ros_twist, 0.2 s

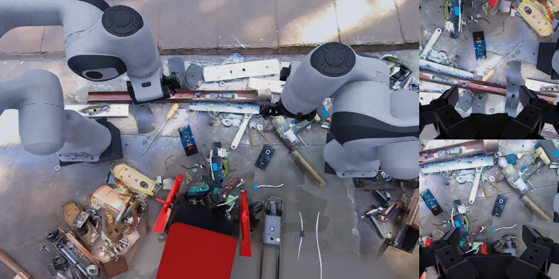R 37 -183 432, 2 0 -100, -8 -100 0, 85. L 89 194 430, 1 0 -100, -27 96 -1, 85. Camera -224 18 1141, 25 1 -97, 6 -100 0

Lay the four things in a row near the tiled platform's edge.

right_twist: {linear: {x: -0.007, y: -0.005, z: -0.053}, angular: {x: 0.00, y: 0.00, z: -0.04}}
right_gripper: {position: 0.085}
left_twist: {linear: {x: -0.005, y: -0.009, z: -0.056}, angular: {x: 0.00, y: 0.00, z: 0.00}}
left_gripper: {position: 0.085}
